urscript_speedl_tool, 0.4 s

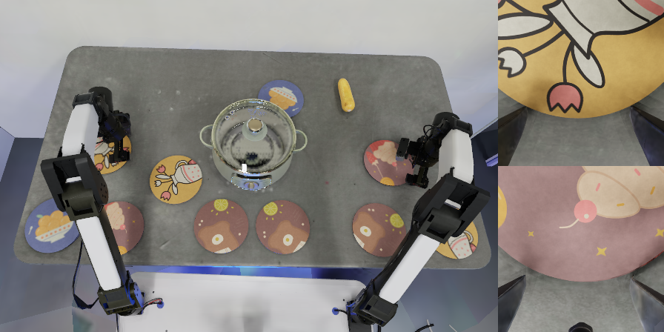R 552 925 381, 10 99 -5, 43 0 90, 88. L -350 932 455, 9 100 1, -15 0 99, 88. Camera 944, 3 92 39, 100 -3 0

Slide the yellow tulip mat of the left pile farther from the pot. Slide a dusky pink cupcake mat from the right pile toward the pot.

speedl(in_tool([0.027, 0.000, -0.004, 0.00, 0.00, 0.01]), a=5) # right
rq_move(0) # right
speedl(in_tool([0.112, -0.009, -0.010, 0.00, 0.05, 0.12]), a=5) # left
rq_move(0) # left
